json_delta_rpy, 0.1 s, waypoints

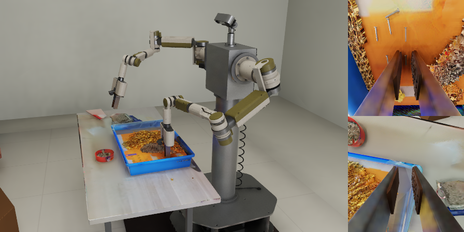R 604 -334 223, 28 3 -96, 15 -99 1, 18. L 408 102 57, 0 1 -100, -8 -100 0, 12. Camera 940 1678 890, -32 -88 -34, -94 34 0

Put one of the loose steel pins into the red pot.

{"right": {"position": {"x": 0.1, "y": -0.2, "z": 0.0}, "rotation": {"roll": 0.2, "pitch": -0.2, "yaw": 0.4}}, "left": {"position": {"x": 0.0, "y": 0.0, "z": -2.2}, "rotation": {"roll": 0.0, "pitch": 0.1, "yaw": 0.0}, "grip": 0.00}}
